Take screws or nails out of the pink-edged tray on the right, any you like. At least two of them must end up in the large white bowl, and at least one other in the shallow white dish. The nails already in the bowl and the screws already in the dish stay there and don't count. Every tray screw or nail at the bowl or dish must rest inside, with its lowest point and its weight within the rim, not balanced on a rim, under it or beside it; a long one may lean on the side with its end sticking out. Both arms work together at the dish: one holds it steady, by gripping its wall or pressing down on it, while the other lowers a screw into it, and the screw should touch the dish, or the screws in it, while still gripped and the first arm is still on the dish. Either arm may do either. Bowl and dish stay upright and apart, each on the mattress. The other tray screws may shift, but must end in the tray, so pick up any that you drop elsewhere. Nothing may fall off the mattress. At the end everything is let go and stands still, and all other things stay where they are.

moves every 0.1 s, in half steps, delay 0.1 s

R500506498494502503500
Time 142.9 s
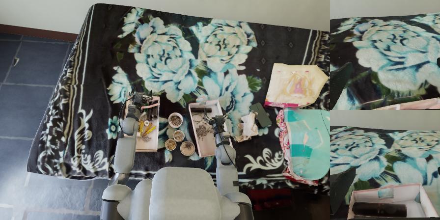C567 R566776375494520598600501506101e572774210 L462781407520530593598500479101e436777249

R501512494490504503500
R501516490482510506489e521498506
R501526486473514509488e522500516
R493524487471512509483
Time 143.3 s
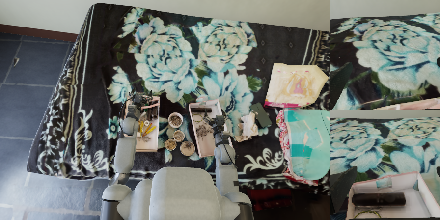C567 R567781373499531595600505499095e575774212 L462781407520530593598500479101e436777249

R495522486471512509489
R495524486471514511485e640470554
R497526486470512505490
R492534483466512505485e615460581
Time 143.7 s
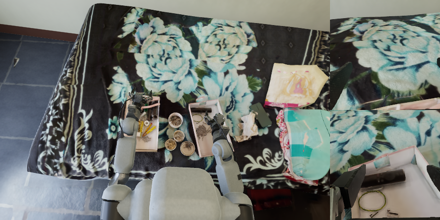C567 R567787369506553585598512486077e588772220 L462781407520530593598500479101e436777249

R492530485469512507490e576468581
R499528488469512507485
R501530488469512509490
R501528490471514509460e509492567
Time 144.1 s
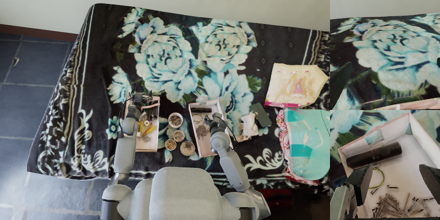C567 R566795365509573568595513473060e602767235 L462781407520530593598500479101e436777249

R503532488469516507460e501494566
R503532488469514507466
R501532488469514509484
R503532488467516511493e591412589
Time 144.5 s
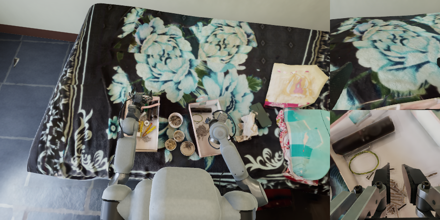C567 R566803361509588548591512460017e603764249 L462781407520530593598500479101e436777249

R511530489469516507500e612380599
R521528490470514501500
R509530489472510505500
R510522495480508504500
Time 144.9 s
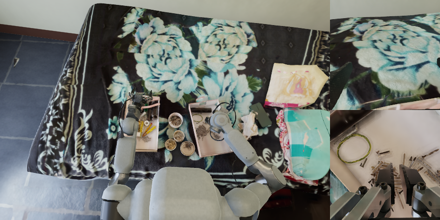C567 R566810357505597525585509448012e617748265 L462781407520530593598500479101e436777249

R512518495484508502500e516460535
R507516493486508501500e511462533
R510512497488506501500
R504514496486506503500
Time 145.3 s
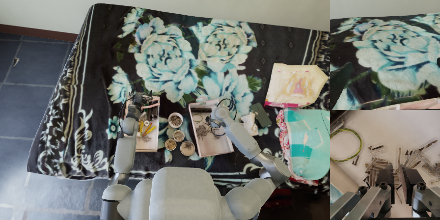C567 R567813356504599513582504443012e620740272 L462781407520530593598500479101e436777249

R502512496490504501500e504476524
R504510498492504501500e508470523
R506510495490506501500
R506508497492504501500
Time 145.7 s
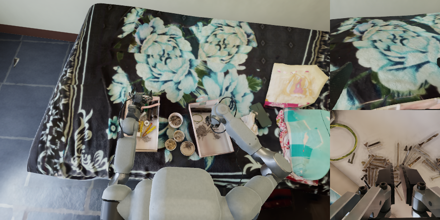C567 R567816354502600504579501439012e620737276 L462781407520530593598500479101e436777249

hold
hold
hold
hold
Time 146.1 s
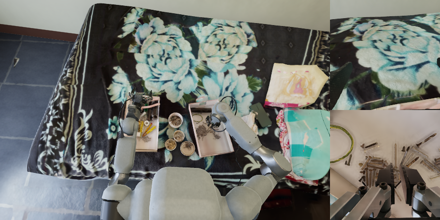C567 R567816354502600503579500439012e620736277 L462781407520530593598500479101e436777249

R502516502
R504528504
R506532501e509484505
R504520498e513472509
R510512501
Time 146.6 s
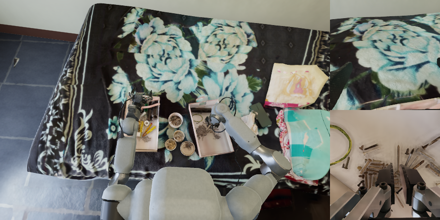C567 R567821354501600502579500439012e620735277 L462781407520530593598500479101e436777249

R506514501502498500500
R504516500
R504518498e505484508
R504516500e505480512
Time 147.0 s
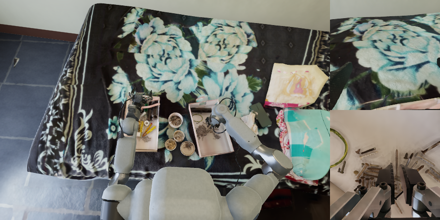C567 R567824355501600503580501440012e621734278 L462781407520530593598500479101e436777249

R508512501
R504512500
R502508500500500500488
R500504498500500500488
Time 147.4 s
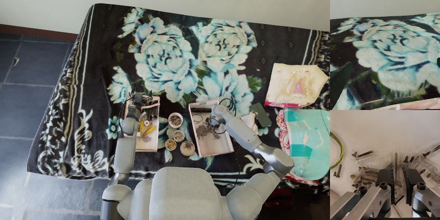C567 R568826355501600503580501440009e621732279 L462781407520530593598500479101e436777249

R500502500500500500495
hold
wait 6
R498488498
R498476498
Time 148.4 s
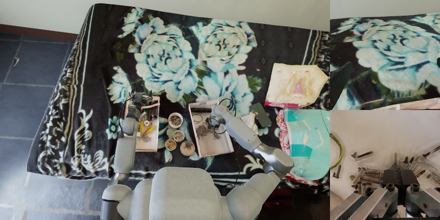C567 R568826355501600503580501440003e621732279 L462781407520530593598500479101e436777249

R484448506500504500498
R471426513500508500498
R440422524502510502498e484474542
R422430526504512500498e473476553
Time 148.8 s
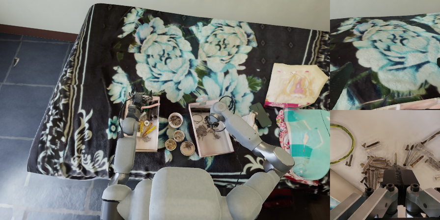C567 R564816355502600502577500436003e620730282 L462781407520530593598500479101e436777249

R424454522502510498498
R425476518500508500498
R435488517500508500498
R438492518502510500498
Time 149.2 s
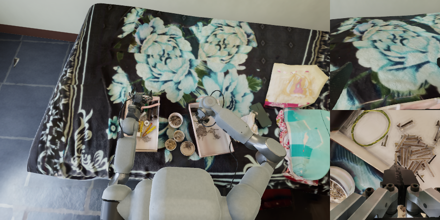C567 R548809359502600502572500430003e612728292 L462781407520530593598500479101e436777249

R436496518500510500498
R433498517500508500498
R461496512
R461498512500506498498
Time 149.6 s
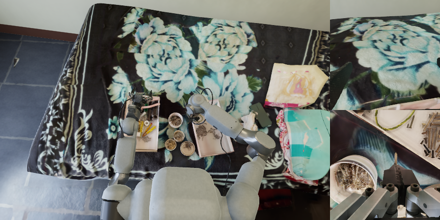C567 R535808362502600503567501426003e603729300 L462781407520530593598500479101e436777249

R447498517500510498498e455490535
R431498517500508500498
R463498514500506500498
R471504511500506500498
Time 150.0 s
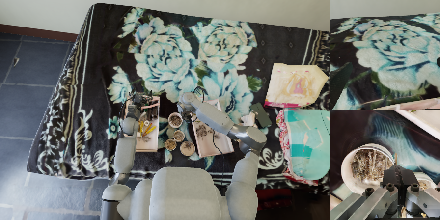C567 R523808365502600502563500423003e594728306 L462781407520530593598500479101e436777249

R469506513500508500498
R463506510500506500498
R473506509
R479504508500504500498e483490512
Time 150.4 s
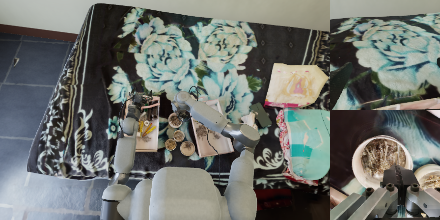C567 R517810367502600502560500420003e589729308 L462781407520530593598500479101e436777249

R484502506e489488511
R491500507502504498498
R488504505
R488504505
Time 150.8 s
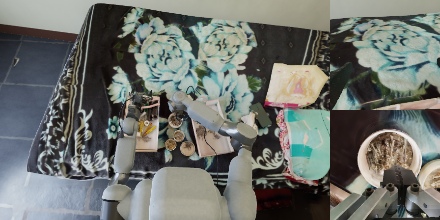C567 R514811367503600502558500419003e586728310 L462781407520530593598500479101e436777249

R490504505500502500498
R490504505
R494504503
hold
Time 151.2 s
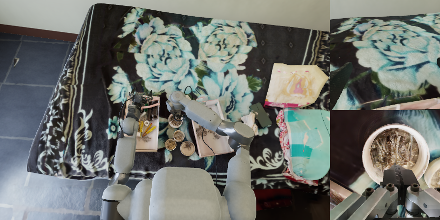C567 R511812368503600502558500418003e583728310 L462781407520530593598500479101e436777249

hold
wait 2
R500510502
R500520504
R500534504
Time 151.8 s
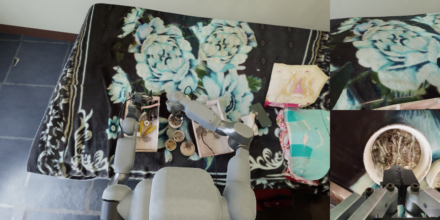C567 R511814369503600503557501418003e582729310 L462781407520530593598500479101e436777249

R501540506
R500538504
R500532502
R500516500500502500514
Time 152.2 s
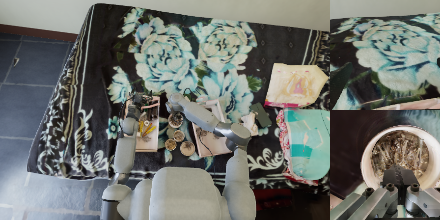C567 R511820370503600502557501418003e581731310 L462781407520530593598500479101e436777249

R502506500500502500510
R500500500500500500507
hold
hold
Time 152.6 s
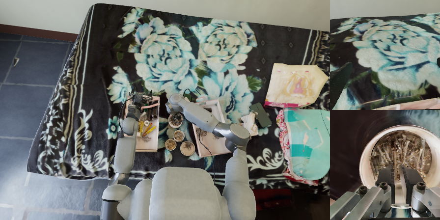C567 R511822370503600502557500418012e580732309 L462781407520530593598500479101e436777249

hold
R502486500500504500500
R504470500500508500500
R516444500500514502500
R528426497500520502500
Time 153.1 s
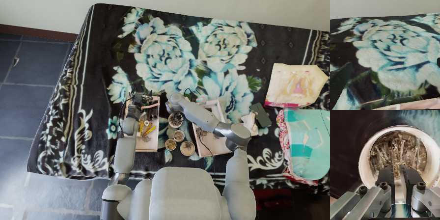C567 R512818369503600502553500415012e582731309 L462781407520530593598500479101e436777249

R548442493502522500500
R555462488502518502500
R555478484500516502500
R557486484500516500500
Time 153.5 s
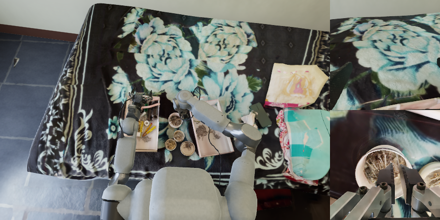C567 R523809368503600502540501408012e592728307 L462781407520530593598500479101e436777249

R561494482500514500500
R568498481500516500500
R539498488500510502500
R537498488498510502500
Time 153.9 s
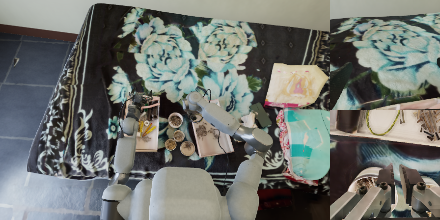C567 R536808365504600502530501404012e602727301 L462781407520530593598500479101e436777249

R555498484500514502500
R573500483500518500500
R539500488500510500500
R537498488500510500500
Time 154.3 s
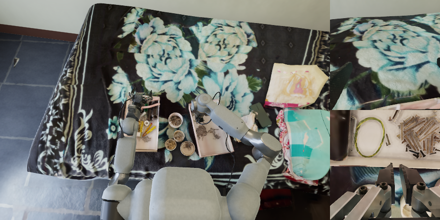C567 R547808362504600501520500402012e610726295 L462781407520530593598500479101e436777249

R555498484500514502500
R573500485500518500500e542508454
R541500490500510500500e521510472
R537504488500510502500
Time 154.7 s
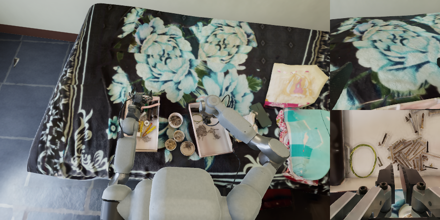C567 R558808359504600501511500401012e617726289 L462781407520530593598500479101e436777249

R555506484500514502500
R569508483500518500500
R535504490500510500500
R525510493500508500500
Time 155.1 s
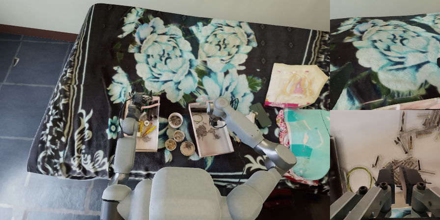C567 R570809356504600500501500400012e622727282 L462781407520530593598500479101e436777249

R529514493500510502500
R535518490500512500500e509518473
R527514493500510500500e504520478
R517512492498506502500
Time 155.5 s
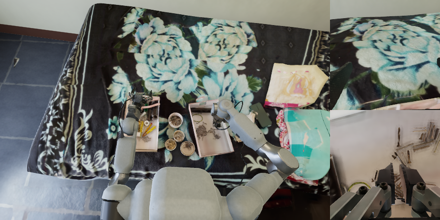C567 R575812355504600501495501400012e624728279 L462781407520530593598500479101e436777249

R518506496500506500500
R514506499
R512508497500504500500
R512508497
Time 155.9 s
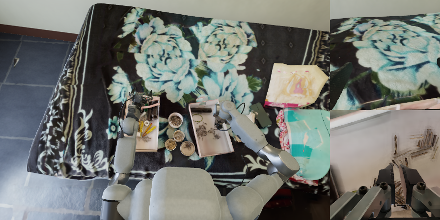C567 R578814354504600500492501400012e624729276 L462781407520530593598500479101e436777249

R514506499500504502500
R514506499500506502500e501514488
R510504499e497512492
hold
